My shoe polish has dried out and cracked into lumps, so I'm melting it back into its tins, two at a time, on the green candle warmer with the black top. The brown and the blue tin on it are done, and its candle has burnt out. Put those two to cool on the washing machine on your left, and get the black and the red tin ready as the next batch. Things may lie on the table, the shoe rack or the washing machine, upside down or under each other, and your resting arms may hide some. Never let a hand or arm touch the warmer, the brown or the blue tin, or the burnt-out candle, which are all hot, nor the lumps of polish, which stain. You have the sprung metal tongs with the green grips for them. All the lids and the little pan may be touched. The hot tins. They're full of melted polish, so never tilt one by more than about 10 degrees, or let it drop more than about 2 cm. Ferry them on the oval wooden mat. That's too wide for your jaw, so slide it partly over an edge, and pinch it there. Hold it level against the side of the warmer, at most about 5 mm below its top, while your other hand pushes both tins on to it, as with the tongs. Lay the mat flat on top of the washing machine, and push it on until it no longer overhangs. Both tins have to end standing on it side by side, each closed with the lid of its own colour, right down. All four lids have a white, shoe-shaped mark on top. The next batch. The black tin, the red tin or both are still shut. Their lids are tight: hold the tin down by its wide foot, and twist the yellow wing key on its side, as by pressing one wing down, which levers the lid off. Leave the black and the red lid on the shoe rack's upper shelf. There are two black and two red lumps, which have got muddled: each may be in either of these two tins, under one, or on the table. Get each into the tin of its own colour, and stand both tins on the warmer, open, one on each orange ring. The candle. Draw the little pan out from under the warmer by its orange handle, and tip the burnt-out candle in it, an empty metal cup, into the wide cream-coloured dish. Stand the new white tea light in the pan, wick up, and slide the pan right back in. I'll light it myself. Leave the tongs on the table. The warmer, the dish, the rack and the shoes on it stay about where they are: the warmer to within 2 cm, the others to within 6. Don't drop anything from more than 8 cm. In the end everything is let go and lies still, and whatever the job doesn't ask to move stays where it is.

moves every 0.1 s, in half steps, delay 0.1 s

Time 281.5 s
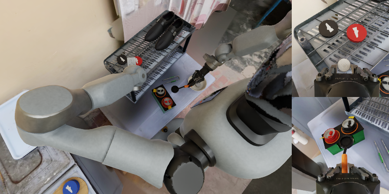C569 R575732364448576461482534592017e666601380 L484692363491587548599506509038e446569269

L608362465497538500490e531402453
L601384448497538503490e532414451
L569428452496526505490e523444464
L530472475499510502490e512476484
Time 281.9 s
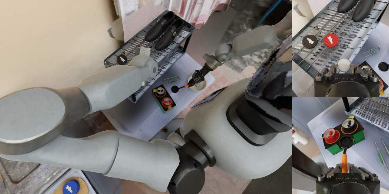C569 R575732364448576461482534592017e666601380 L502669355501589546599507485038e451556263

L508494494
hold
hold
hold
